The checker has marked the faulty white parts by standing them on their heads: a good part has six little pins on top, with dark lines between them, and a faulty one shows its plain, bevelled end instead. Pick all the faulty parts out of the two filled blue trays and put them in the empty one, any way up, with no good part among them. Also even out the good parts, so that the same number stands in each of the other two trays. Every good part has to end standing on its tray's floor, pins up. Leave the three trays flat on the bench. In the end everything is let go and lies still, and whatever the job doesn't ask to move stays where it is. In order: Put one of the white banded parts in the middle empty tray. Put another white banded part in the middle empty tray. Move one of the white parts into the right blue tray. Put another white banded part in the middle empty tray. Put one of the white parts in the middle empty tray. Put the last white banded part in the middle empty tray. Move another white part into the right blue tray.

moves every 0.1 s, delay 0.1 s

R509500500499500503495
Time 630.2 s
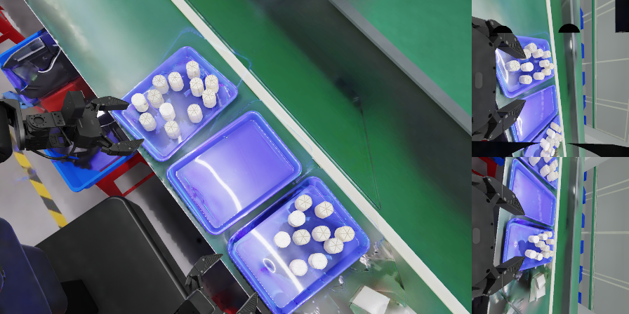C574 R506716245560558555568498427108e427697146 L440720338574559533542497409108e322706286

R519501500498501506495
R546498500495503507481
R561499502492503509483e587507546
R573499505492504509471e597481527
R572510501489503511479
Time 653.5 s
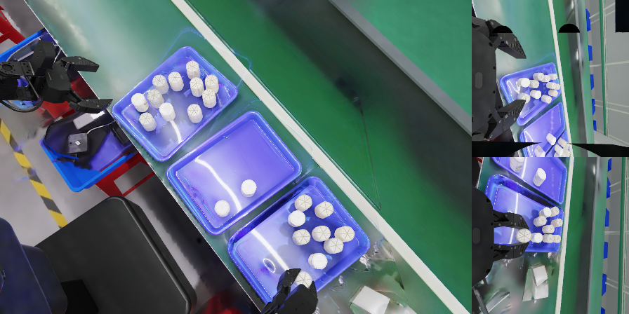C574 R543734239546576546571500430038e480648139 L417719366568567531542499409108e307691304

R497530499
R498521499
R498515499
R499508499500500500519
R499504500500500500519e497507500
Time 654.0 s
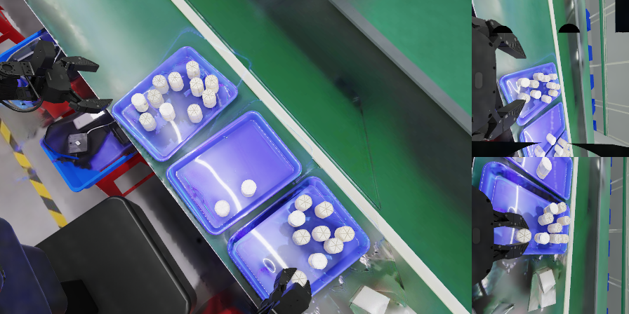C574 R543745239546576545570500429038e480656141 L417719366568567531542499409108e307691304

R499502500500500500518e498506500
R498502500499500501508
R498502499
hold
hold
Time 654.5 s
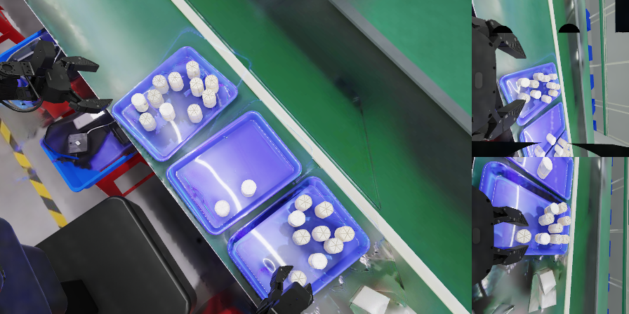C574 R543745239546577545570500429055e479657141 L417719366568567531542499409108e307691304

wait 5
R500493500
R500485500
R502467501
R504453502500499500500
R520456515496496502500
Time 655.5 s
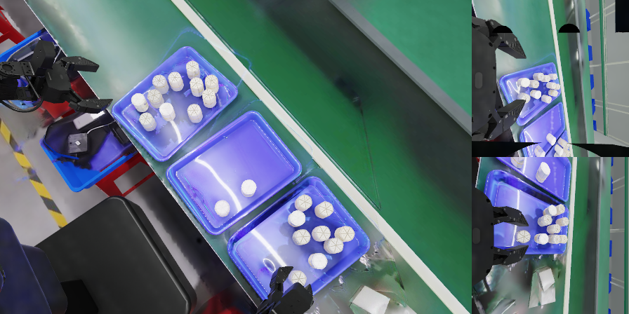C574 R542738239544578544570501428055e480655142 L417719366568567531542499409108e307691304

R534466525493494505500
R538481535496496506500
R538492535497497504500
R520507522497497503500
R509508512499498502500
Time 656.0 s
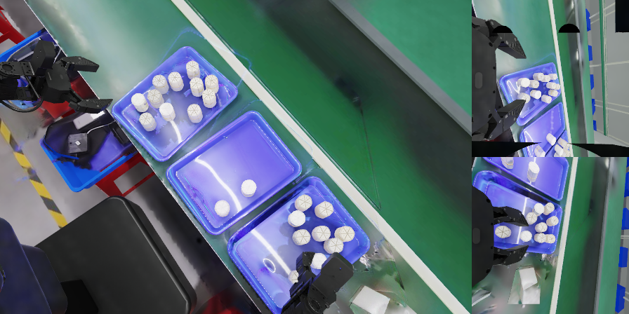C574 R555731248534586538575500434055e489664158 L417719366568567531542499409108e307691304

R503506502
R501502501
hold
hold
hold
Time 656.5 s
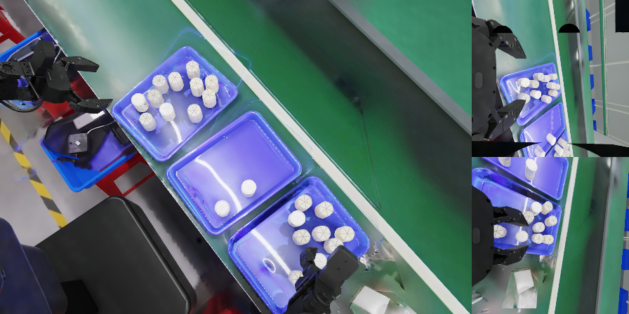C574 R557733250533587538576500435055e490665162 L417719366568567531542499409108e307691304

hold
R500506499
R500511498
R500521497
R500528498
R498527499
R497523500
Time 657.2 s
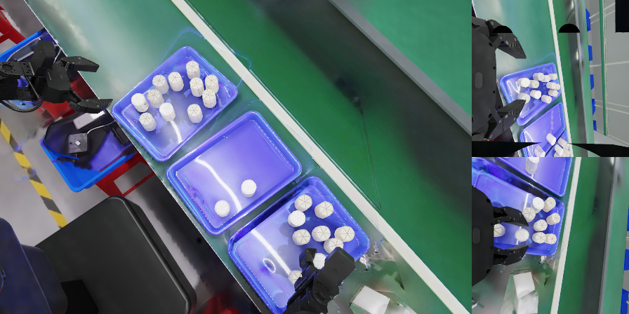C574 R557741250533586538576500435055e490667162 L417719366568567531542499409108e307691304

R499514500
R499510499
R500504500500500500460
R500502500500500500460
R499501501500500500460
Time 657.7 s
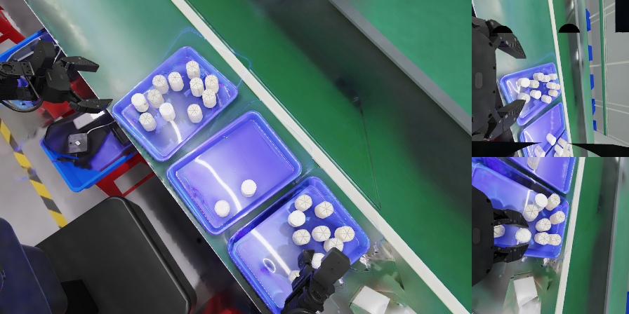C574 R557746249532587538576500435042e489669162 L417719366568567531542499409108e307691304

R500501500500500500465
R500501500500500500465
R500501500500500500465
R499494500
R499487500
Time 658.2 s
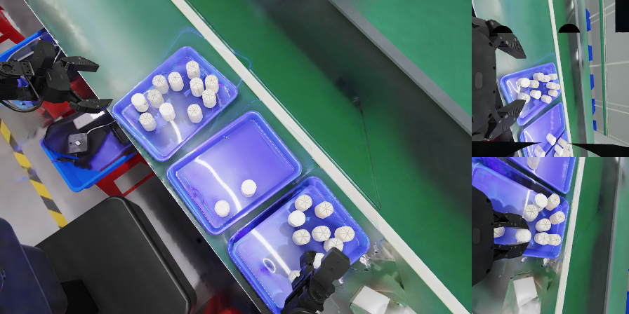C574 R557746250532587538576500435036e489669163 L417719366568567531542499409108e307691304

R501469501
R504455500
R500449513501499498490
R495451524501497499490
R491468530502496499490
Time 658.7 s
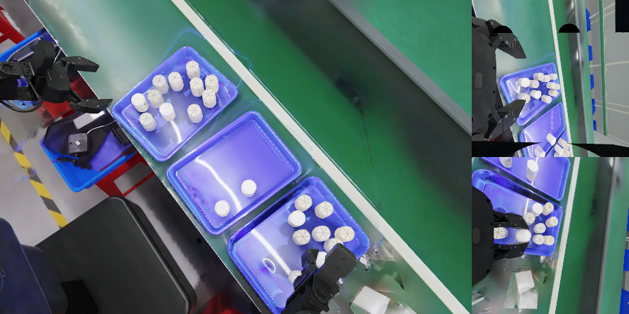C574 R555731252531587537577500436036e491665163 L417719366568567531542499409108e307691304

R494483526501497499490
R495495513
R499497506
R502498500
hold
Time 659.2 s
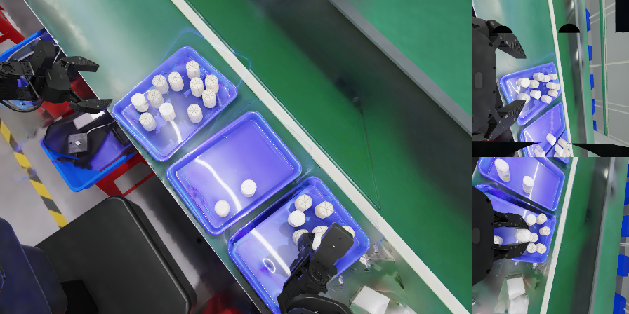C574 R552725260530587539579500439036e494665170 L417719366568567531542499409108e307691304

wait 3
R497499508
R493499517500499500490
R484500536501496500490
R479500549501495500490
R474500558501494500490
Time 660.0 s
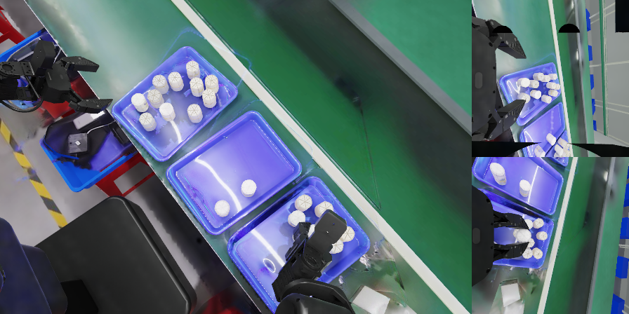C574 R549724269530587540580500441036e494667176 L417719366568567531542499409108e307691304

R474499560500494500490
R474499560500493500490
R474499560500493501490
R475501558500494501490
R475502558501494500490
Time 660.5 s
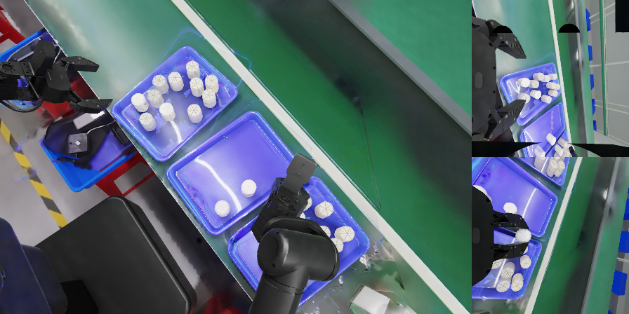C574 R537725298525587543586500449036e495669199 L417719366568567531542499409108e307691304

R481516544501495500490
R487530529500495500490
R494538511499497500490
R497537503
R499532498
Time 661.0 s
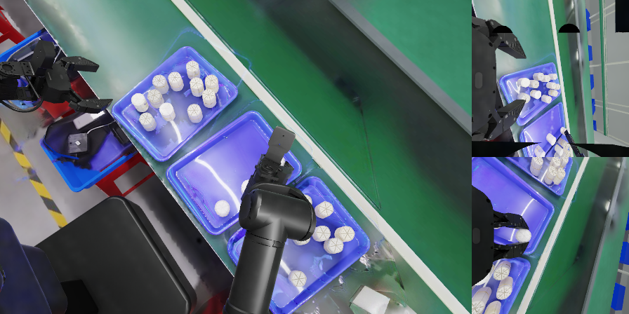C574 R530736315522586546590500456036e492670212 L417719366568567531542499409108e307691304

R498527498
R498518500
R498513500
R499506501500499500521
R499503501500499500521
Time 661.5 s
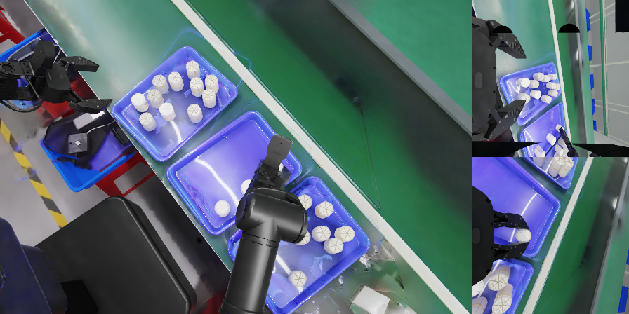C574 R530745314522587545590500456036e490673211 L417719366568567531542499409108e307691304

R499500501500500500519
R499500501500500500509
R499500501
hold
hold
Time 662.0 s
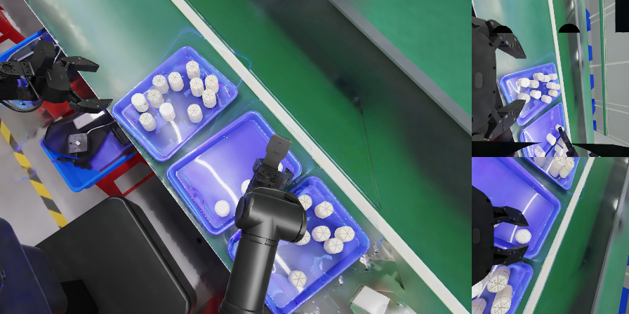C574 R530746314522587545590500457056e490673211 L417719366568567531542499409108e307691304

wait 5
R500491500
R500482500
R502462497500497500500
R505448493499495501500
R517456472497488501500
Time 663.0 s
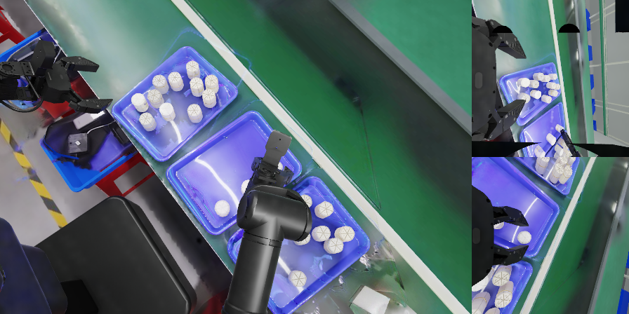C574 R529737313519588544592500460056e492669210 L417719366568567531542499409108e307691304

R524473452495481501500
R532492434492480499500
R529498435492480499500
R525506441492482498500
R522510448493484498500
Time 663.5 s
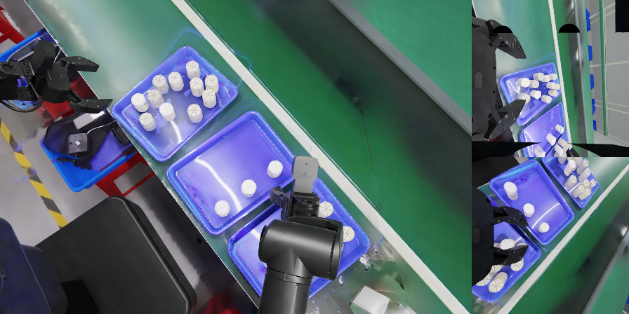C574 R538728290502592540600501493056e501653195 L417719366568567531542499409108e307691304

R512513467495489499500
R508514480497494499500
R502509493499497500500
R502504495
R501501498
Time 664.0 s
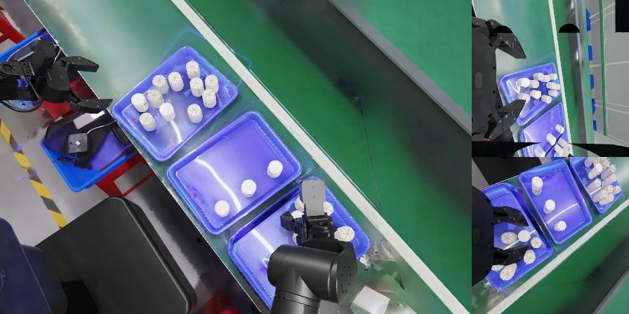C574 R543733278498594535600499508056e501649188 L417719366568567531542499409108e307691304

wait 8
R500506500
R500512500
R500521500
R499527501
R498526501
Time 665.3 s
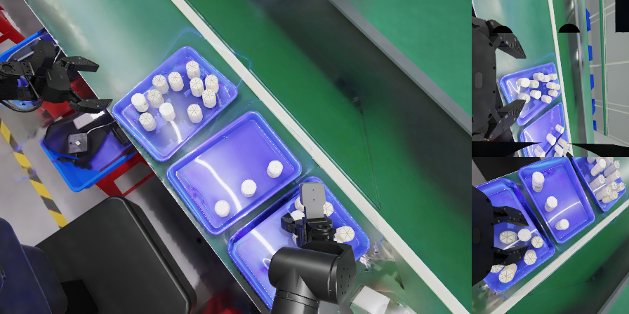C574 R544738277498594535600499508056e501651188 L417719366568567531542499409108e307691304

R498521500
R498513502
R498509501
R499504502500499500460
R500502502500500500460
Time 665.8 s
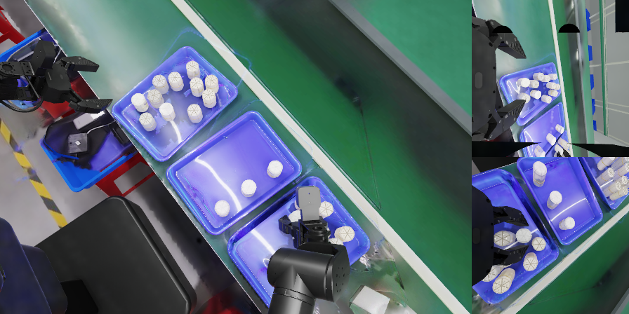C574 R543746277498594534600500508052e500655189 L417719366568567531542499409108e307691304

R499500502500500500460
R499499502500500500465
R499499502500500500465
R499499502500500500465
R499491502
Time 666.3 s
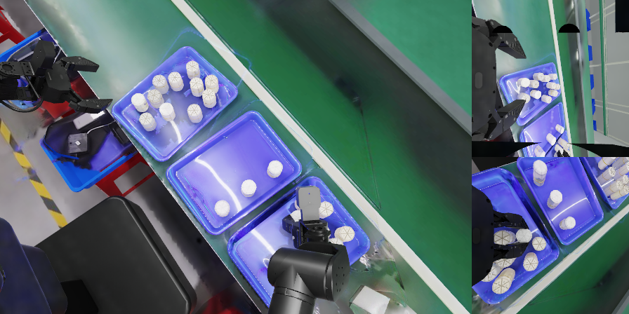C574 R544747277498594534600500508036e500655189 L417719366568567531542499409108e307691304

R499482502
R501460502
R503444500
R501447505
R498461508
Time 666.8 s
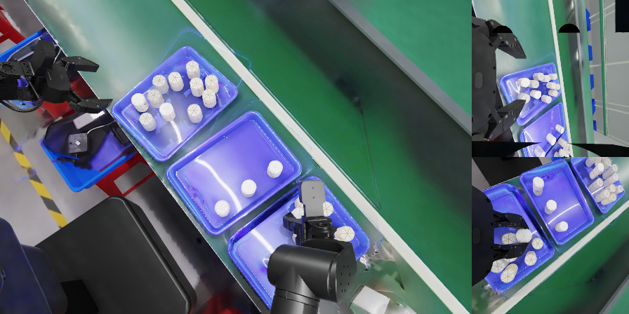C574 R542731278497594534600500508036e501649188 L417719366568567531542499409108e307691304

R497482504
R500493502
hold
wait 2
R493499508500501500490
R485499516500502500490
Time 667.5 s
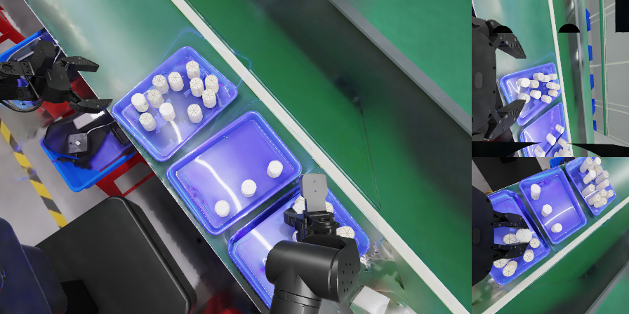C574 R542725279498594534600500507036e502646189 L417719366568567531542499409108e307691304

R467499534503502501490
R457500545506504501490
R449500551507504501490
R448500551508503501490
R447500552507503501490
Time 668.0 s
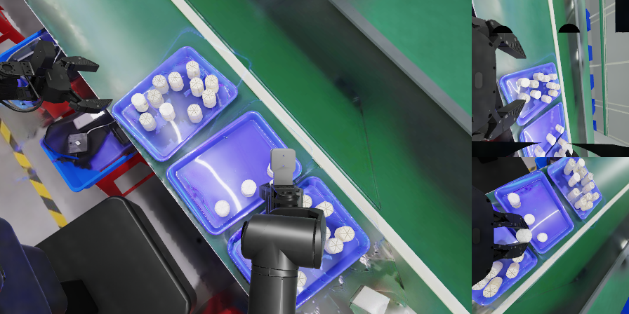C574 R525724298502591541600499499036e500653198 L417719366568567531542499409108e307691304

R447501550506504502490
R455512542502504502490
R466524532498504502490
R481536516491503502490
R491541505487502502490e488492537
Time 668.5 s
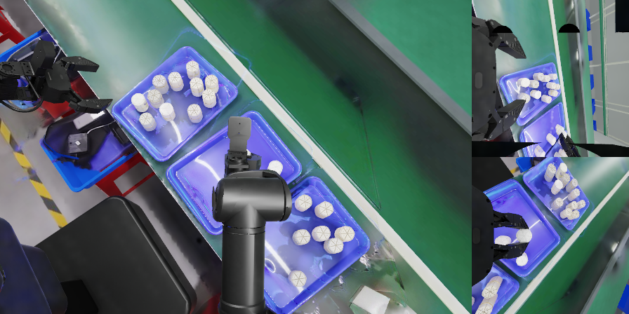C574 R505730318504590543600500492036e493665214 L417719366568567531542499409108e307691304

R500536500491501500490e494492521
R503528500
R502520499
R499515499
R500507500500501501521
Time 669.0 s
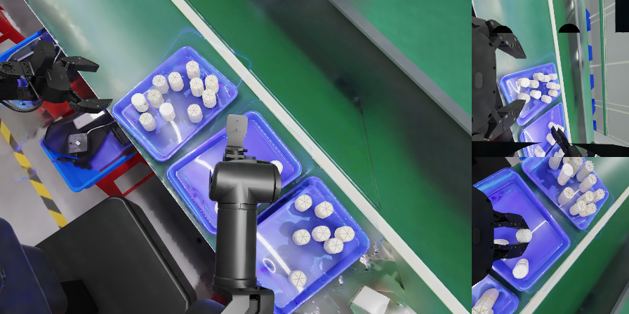C574 R504745318504594534600499491036e490665222 L417719366568567531542499409108e307691304

R499503500500500501521
R499500501500500500519
R500500501500500499509
hold
hold
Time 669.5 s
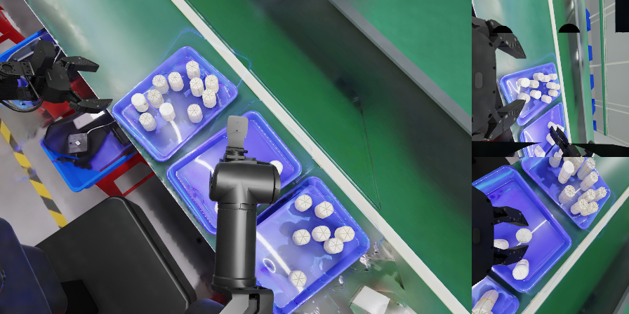C574 R504746318504594534600500490056e490665222 L417719366568567531542499409108e307691305

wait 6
R501490500 L507501500499505504490
R501481500 L515502500497509507490
R503459499502502500500 L524505503497515510474
R504444496503504500500 L529511503497518512478e520465576
R511444479506508499500e516492470 L524521502497520514467e518452571
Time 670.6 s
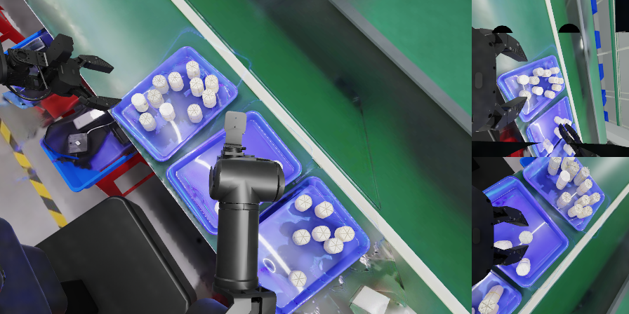C574 R503736317504594534599500489056e491664220 L424721365564575517526499404092e312687322

R514453462508510499500e519500449 L515530503498520515476
R521477442507512498500 L506528501498515512477
R519492437507512498500 L501521501499509508487
R517503432506512499500 L500511500500504504493
R517503433506512498500e494501415 L500503501
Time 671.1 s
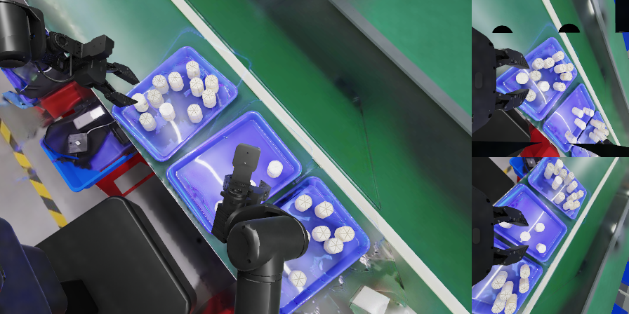C574 R510720295513589544596500471056e496665193 L430732365550586499500499400058e320668345

R517503432506511497500e487492415
R516502431506511497500
R517502430505512497500
R516503430504512497500
R515504430504511497500
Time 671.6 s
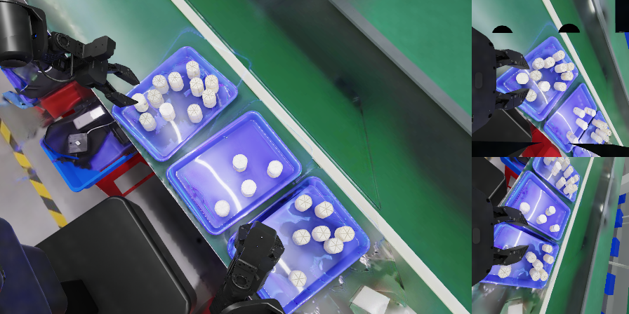C574 R519719263527581551588501452056e487656153 L430732365550587499500499400057e321667346

R514505429504511496500
R513507432502510496500
R509510437500509498500
R506507455500507499500e485455499
R504504469500505499500e491471502
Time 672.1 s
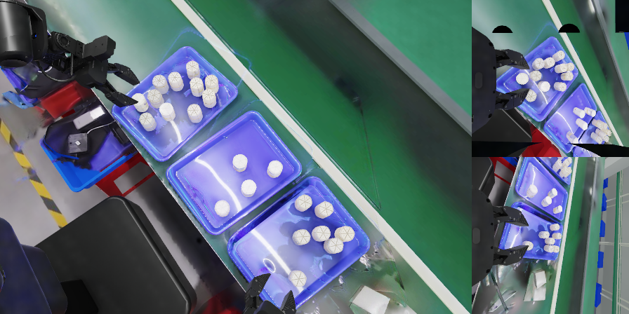C574 R526719234542574552578500437056e474622134 L430732366550587500500499400057e321667346

R501503485
R500503493
hold
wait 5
L499506500
L499511500
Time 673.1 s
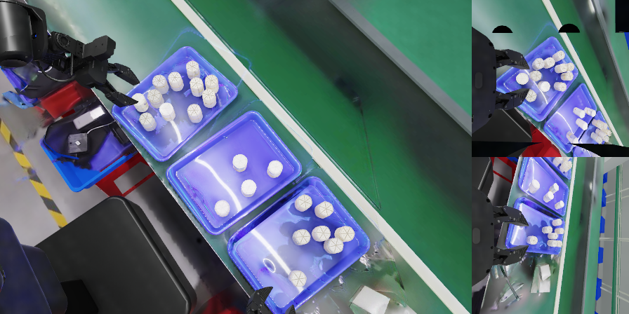C574 R527720228544574551576500435056e472616134 L430732366550587500500500400057e321667346

L498522498
L499528498
L498527497
L498521498
L500513499
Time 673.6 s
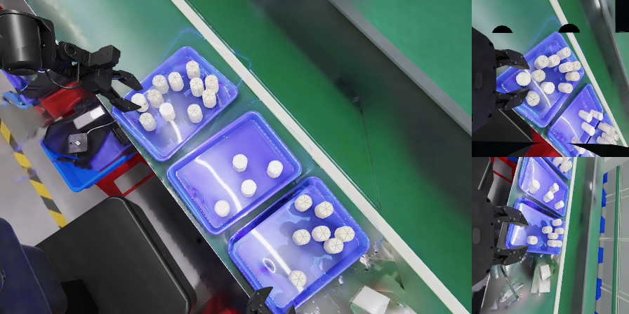C574 R527720228544574551576500435056e472616134 L430743366550587500500500400057e321669345

L500509499
L501504500500500500460
L500502500500500500460
L500500500500500499460
L500500500499500499465
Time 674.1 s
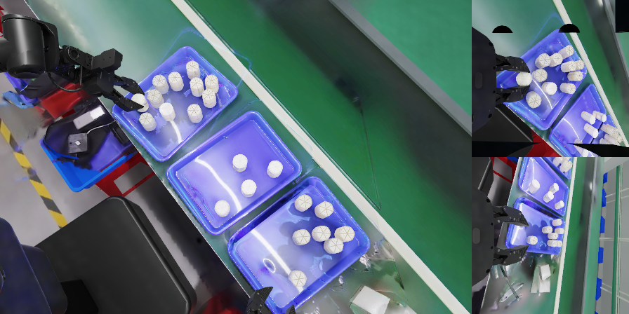C574 R527720228544574551576500435056e472616134 L430746366550587500500500400036e321670345

L500500499499500500465
L500500499500500500465
L500491499
L500482499
L501462500
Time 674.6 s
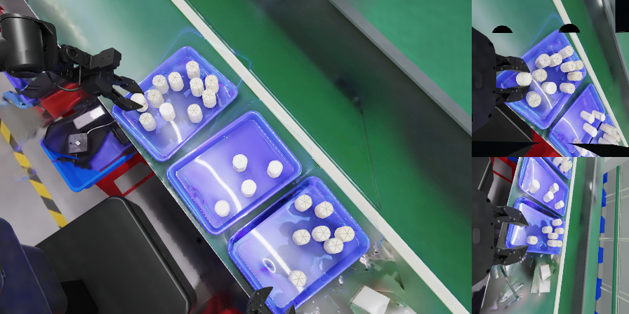C574 R527720228544574551576500435056e472616134 L429744366550587499500499400036e320669345

L501447500
L505451499
L507463496
L505481496
L503492500
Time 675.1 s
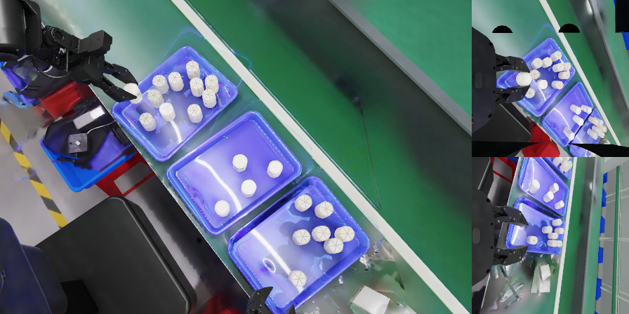C574 R527720228544574551576500435056e472616134 L430725364550587499500499400036e321666347

hold
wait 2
L507500491
L513500482
L525499465500502500490
L535498452500503500490e531500517
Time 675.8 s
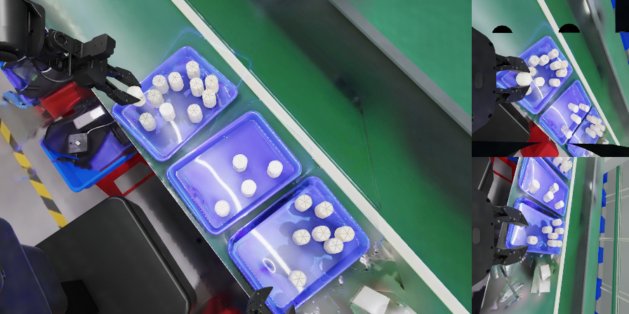C574 R527720228544574551576500435056e472616134 L434724359550587500500499400036e326667349

L541497445500504499490e542510515
L540498449501503500490
L542499444499504500490
L544497445499503499490e556519502
L542499446500503499490e552510501
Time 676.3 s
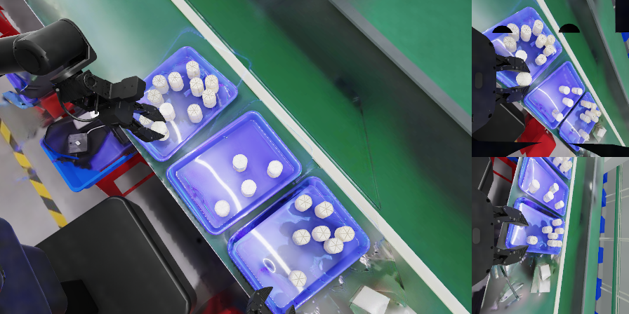C574 R527720228544574551576500435056e472616134 L454724332550587497496499400036e348678352

L540500446
L532513454499503500490
L524525466
L510536483499501501490e507511491
L502541491499502501490e495507495
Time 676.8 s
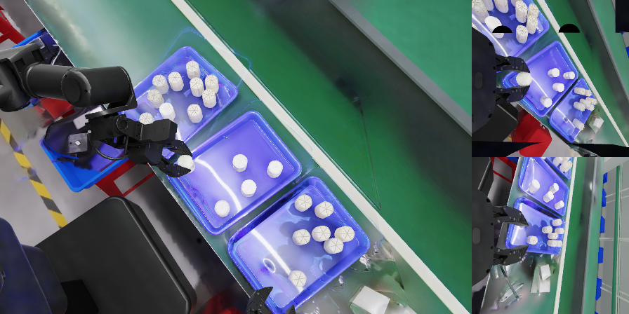C574 R527720228544574551576500435056e472616134 L470730310551586496492500400036e367686348

L497536500
L497530497
L498521499
L498515499
L499507500500499501520
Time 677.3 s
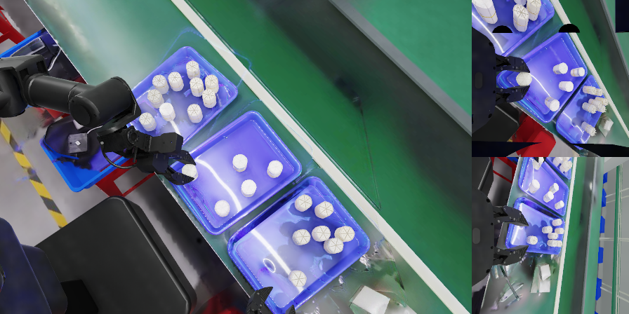C574 R527720228544574551576500435056e472616134 L470744309550586495490500400036e365689346

L499503500500499501520
L500501499499500500518
L500501500500500500509
hold
hold
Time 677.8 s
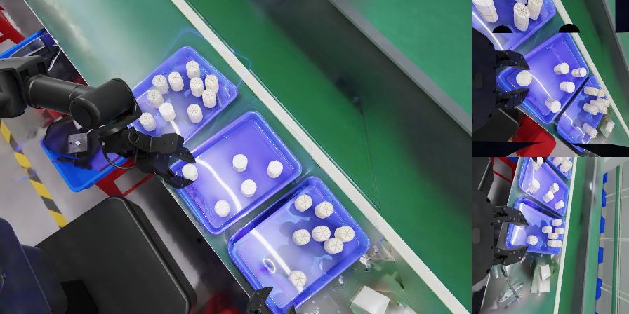C574 R527720228544574551576500435056e472616134 L470745310550587495491500400055e365689345

hold
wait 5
L500491500
L500482500
L501463506501501501500
L500449508501502502500
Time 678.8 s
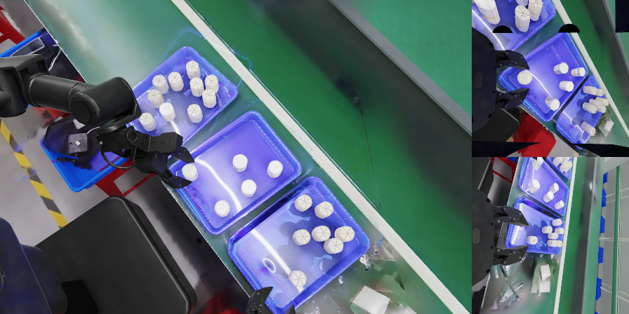C574 R527720228544574551576500435056e472616134 L469741308548587494491498400055e366687347

L495458534502503504500
L485475555503504508500e500457527
L479488568503503510500e495458524
L479494565503504510500
L478499563503505511500
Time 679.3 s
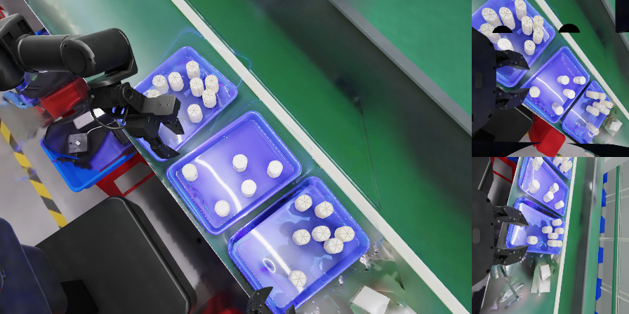C574 R527720228544574551576500435056e472616134 L461728328535593492483498401055e368671356

L478498562503505510500e491456516
L477503558504505510500e490458513
L478507554504505510500e492464510
L485510535503503507500
L491513518502502504500
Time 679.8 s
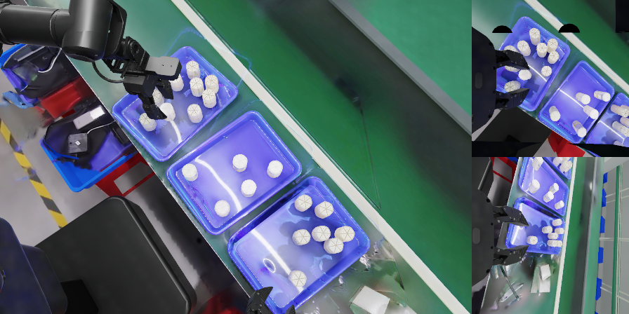C574 R527720228544574551576500435056e472616134 L452730354519598494475499403055e366656361

L497508506
L498502504
L500499502
L500499502
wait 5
L502505500
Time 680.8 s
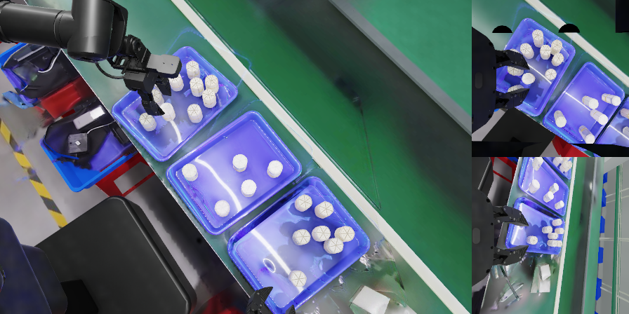C574 R527720228544574551576500435056e472616134 L450733357517598494474499404055e365654362

L502511500
L500521498
L499528498
L498527498
L498523498
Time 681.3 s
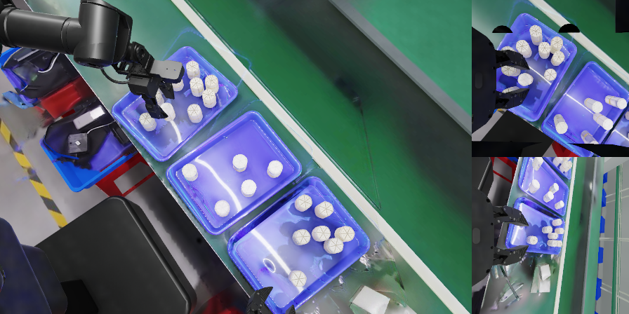C574 R527720228544574551576500435056e472616134 L451740358518598495474500404055e366657361

L499516499e502498500
L498511498e502496501
L499504502501499501460
L499502501500499501460
L499501499499500500460
